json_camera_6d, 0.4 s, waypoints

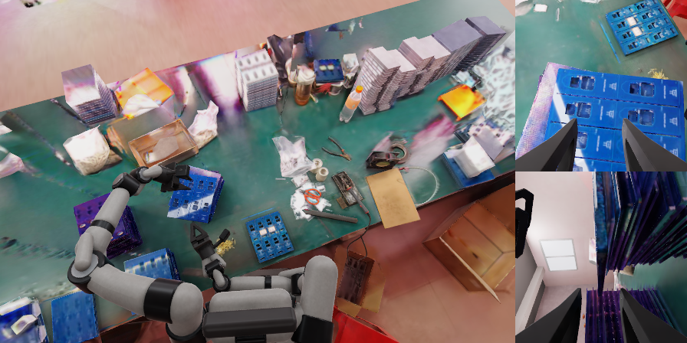R -245 214 1160, -50 -78 38, 0 44 90, 32. L -259 46 1123, 65 31 69, -4 93 -38, 35. Camera 1354, 0 -38 -92
{"right": {"position": [-0.245, 0.214, 1.160], "rotation": [0.866, -0.449, 0.220, 0.001, 0.441, 0.898], "gripper": 0.032}, "left": {"position": [-0.259, 0.046, 1.123], "rotation": [0.759, -0.214, -0.615, -0.042, 0.926, -0.375], "gripper": 0.035}}

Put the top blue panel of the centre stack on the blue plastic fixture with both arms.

{"right": {"position": [-0.251, 0.215, 1.159], "rotation": [0.874, -0.434, 0.220, -0.005, 0.445, 0.895], "gripper": 0.032}, "left": {"position": [-0.262, 0.053, 1.115], "rotation": [0.722, -0.240, -0.648, -0.038, 0.923, -0.384], "gripper": 0.030}}
